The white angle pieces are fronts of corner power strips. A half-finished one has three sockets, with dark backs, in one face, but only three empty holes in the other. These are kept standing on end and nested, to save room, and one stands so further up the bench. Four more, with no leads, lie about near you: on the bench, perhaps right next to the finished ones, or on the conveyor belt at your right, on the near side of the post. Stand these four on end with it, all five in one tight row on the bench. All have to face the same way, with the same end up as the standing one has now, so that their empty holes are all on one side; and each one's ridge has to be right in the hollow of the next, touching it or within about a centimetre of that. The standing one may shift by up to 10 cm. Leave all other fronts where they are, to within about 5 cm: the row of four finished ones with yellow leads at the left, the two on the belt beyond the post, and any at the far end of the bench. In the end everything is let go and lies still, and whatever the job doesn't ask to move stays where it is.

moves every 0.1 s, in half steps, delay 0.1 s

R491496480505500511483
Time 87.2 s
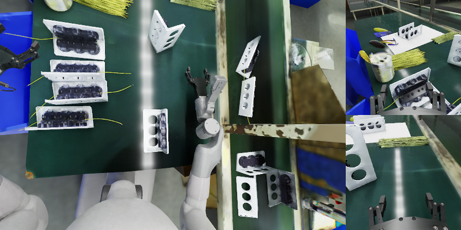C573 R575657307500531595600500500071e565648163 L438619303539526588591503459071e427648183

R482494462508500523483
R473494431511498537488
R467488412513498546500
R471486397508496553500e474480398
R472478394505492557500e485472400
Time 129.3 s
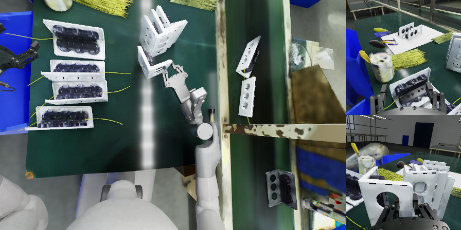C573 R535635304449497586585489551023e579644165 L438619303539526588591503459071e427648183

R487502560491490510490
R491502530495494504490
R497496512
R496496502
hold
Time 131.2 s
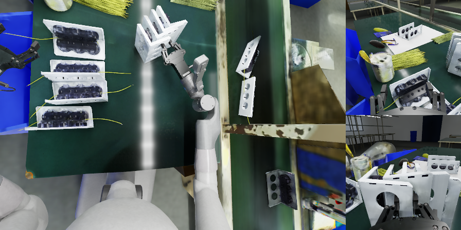C573 R535640324444499583583497556023e576641188 L438619303539526588591503459071e427648183

R502506504
R503506501
hold
hold
hold
R502502499500500500518
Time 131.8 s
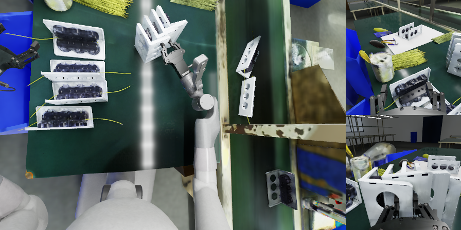C573 R535641324444498583583497556023e575641188 L438619303539526588591503459071e427648183

R502502499499500498518
R515498478497500499514
R528492460
R537492445
R539494440
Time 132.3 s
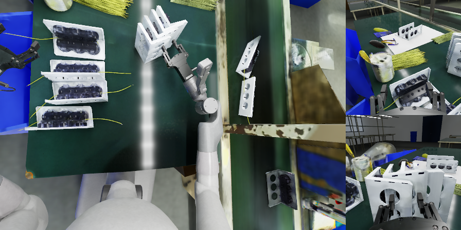C573 R539639320444498583583498556041e578642183 L438619303539526588591503459071e427648183

R549500427505512496495
R558504417508524494495
R564512396514536492500
R575512385517546488500
R574514377516548491500
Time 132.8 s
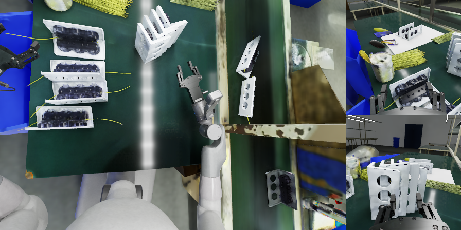C573 R552637303458493591591490541036e580643162 L438619303539526588591503459071e427648183

R572506378517548493500
R573502380515546494500
R573498380513542494500
R573492382513540494500
R576490383513538494500
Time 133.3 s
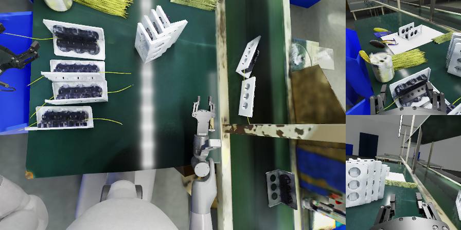C573 R574636270501478597598479494036e566636127 L438619303539526588591503459071e427648183

R578486386513536494500
R580484387511536495500
R584478392511534495500
R588476395511532495500e485456459
R596474404512532493500e500466470
